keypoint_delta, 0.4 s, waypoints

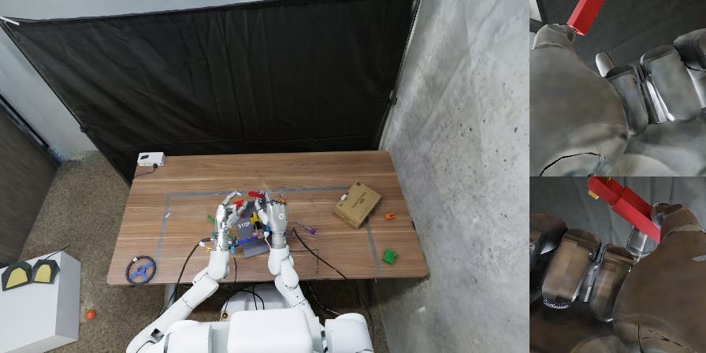R -42 1044 617, -52 18 84, -52 71 -47, 12, tips -37 -153 228, -37 -173 230, -13 -144 130, 6 -146 130, 25 -150 123. L -100 1025 594, 80 -26 54, -51 17 84, 30, tips -37 143 235, -36 180 235, -12 143 138, 9 144 134, 28 149 125. Camera 1391, -1 83 56, 100 2 0

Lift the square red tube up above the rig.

R491493502500497498511479511i500500500 L500500500498501504502499496t500500500i500500500r500500500l500500500
